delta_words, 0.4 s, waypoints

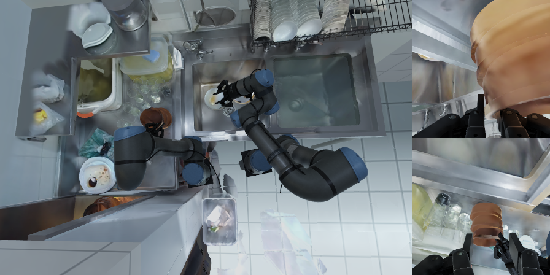R -51 1021 371, -71 70 -2, 20 18 -96, 42. L -395 1159 270, 38 58 72, -81 -17 56, 14. Camera 1660, -10 98 15, 99 10 0

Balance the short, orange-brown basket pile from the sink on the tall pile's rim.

R right 0 open 1 L up 43 tipaway 0 close 14
